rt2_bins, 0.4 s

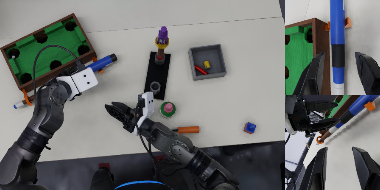R 290 62 71, 62 77 -15, 36 -45 -82, 30. L 386 146 74, 57 -31 -76, -82 -34 -47, 41. Camera 75 -3 946, 26 -3 -96, -10 -100 0

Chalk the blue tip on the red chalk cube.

0 128 128 128 128 128 128 162 129 128 128 128 128 128 123
